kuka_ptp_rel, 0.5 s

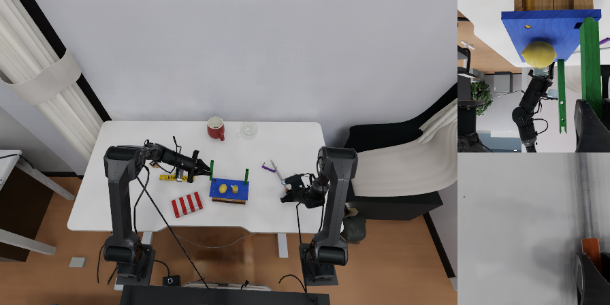R joints -7 138 -32 -21 -43 -9, 310 -285 14, 47 19 -86, 38 -93 0, 11. L joints -4 133 -69 -72 64 -36, 344 79 156, -9 -86 -51, 100 -10 -1, 11. Camera -135 -16 1090, 52 1 -85, 1 -100 -1

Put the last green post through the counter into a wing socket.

R: GRIP(0.0)
L: PTP_REL {A1 -0.07, A2 2.35, A3 0.41, A4 -2.58, A5 0.95, A6 3.25}
L: GRIP(0.0)
